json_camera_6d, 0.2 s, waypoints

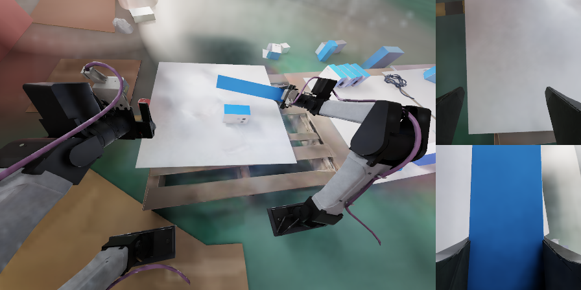R 309 -271 645, -79 -43 44, 19 -85 -50, 55. L -266 -69 416, -5 -48 87, 100 3 7, 87. Camera 557, 7 -41 -91
{"right": {"position": [0.309, -0.271, 0.645], "rotation": [-0.584, 0.312, -0.750, 0.188, -0.846, -0.499], "gripper": 0.055}, "left": {"position": [-0.266, -0.069, 0.416], "rotation": [0.056, -0.876, -0.480, 0.997, 0.027, 0.068], "gripper": 0.087}}

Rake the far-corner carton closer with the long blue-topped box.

{"right": {"position": [0.307, -0.295, 0.629], "rotation": [-0.640, 0.108, -0.761, 0.299, -0.877, -0.376], "gripper": 0.014}, "left": {"position": [-0.266, -0.069, 0.416], "rotation": [0.056, -0.876, -0.479, 0.997, 0.026, 0.070], "gripper": 0.087}}
